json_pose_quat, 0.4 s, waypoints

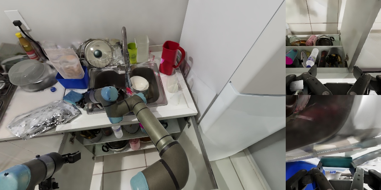R 728 315 357, 40 72 -57, -88 48 0, 67. L 376 309 422, 45 -2 -89, 3 100 0, 88. Camera 164 -3 1106, 58 -8 -81, -14 -99 0
{"right": {"position": [0.728, 0.315, 0.357], "rotation": [0.399, -0.450, 0.763, 0.237], "gripper": 0.067}, "left": {"position": [0.376, 0.309, 0.422], "rotation": [0.233, 0.016, 0.972, -0.006], "gripper": 0.088}}

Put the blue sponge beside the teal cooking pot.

{"right": {"position": [0.729, 0.310, 0.362], "gripper": 0.027}}
